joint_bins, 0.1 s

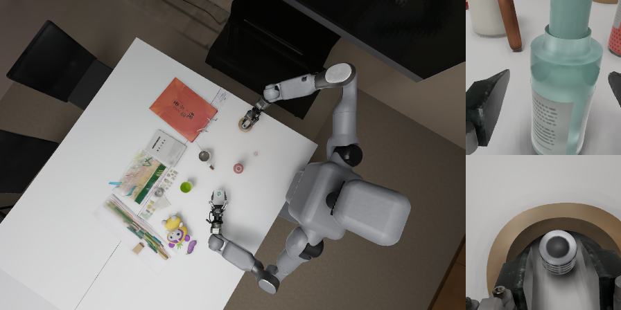R joints -130 -28 58 89 69 9 -35, 484 -240 15, 23 65 -72, 94 -34 0, 38. L joints 61 -34 -17 -84 -46 -12 63, 446 239 61, 39 -90 -22, -92 -40 0, 73. Camera 432 58 1218, 3 -7 -100, -90 -43 0

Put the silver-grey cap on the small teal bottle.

128 128 128 128 128 128 128 106 128 128 128 128 128 128 128 205
